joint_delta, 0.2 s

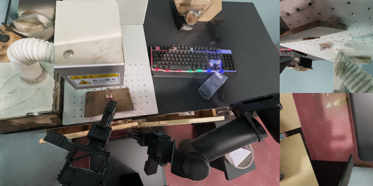R joints 141 -141 -56 -111 85 38 49, 164 -54 -154, 41 28 -87, 6 94 33, 100. L joints 45 27 -34 -132 82 -19 7, 243 49 53, 86 -41 -31, 28 -13 95, 39. Camera 157 28 497, 28 -17 -95, -14 -98 14

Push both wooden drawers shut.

R490501493502494497495499 L500500500500500500500501
